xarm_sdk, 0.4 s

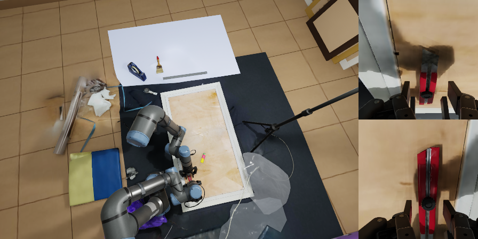R 267 -301 52, 0 9 -100, -100 -5 0, 42. L 264 -256 50, 3 -61 -79, 100 5 0, 50. Camera 197 -177 1435, 6 28 -96, 98 -20 0
right.set_servo_cartesian([267.5, -301.1, 51.9, -179.9, 5.2, -87.3])
right.set_gripper_position(407)
left.set_servo_cartesian([264.1, -256.1, 50.3, 179.7, 37.9, 92.4])
left.set_gripper_position(489)

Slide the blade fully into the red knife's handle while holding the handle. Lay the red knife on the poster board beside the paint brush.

right.set_servo_cartesian([266.3, -300.4, 47.9, -180.4, 5.0, -87.3])
right.set_gripper_position(406)
left.set_servo_cartesian([263.5, -255.1, 41.9, 179.7, 37.9, 92.4])
left.set_gripper_position(485)
